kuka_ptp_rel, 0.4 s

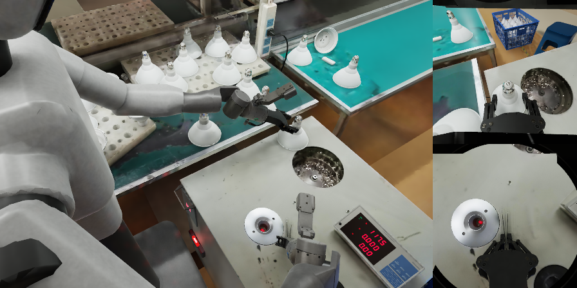R joints 45 53 -83 -77 49 24 18, 447 -238 9, 33 37 -87, 75 -66 0, 7. L joints -39 2 29 -41 -21 19 1, 694 75 93, 81 -25 -53, -29 -96 0, 59. Camera 114 -396 811, 32 56 -77, 87 -50 0

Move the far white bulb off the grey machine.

R: PTP_REL {A1 1.53, A2 4.07, A3 1.36, A4 -7.67, A5 1.60, A6 4.55, A7 -1.27}
R: GRIP(0.0)
L: PTP_REL {A1 -5.78, A2 -3.30, A3 0.28, A4 12.79, A5 0.28, A6 -5.81, A7 -2.02}
L: GRIP(59.9)
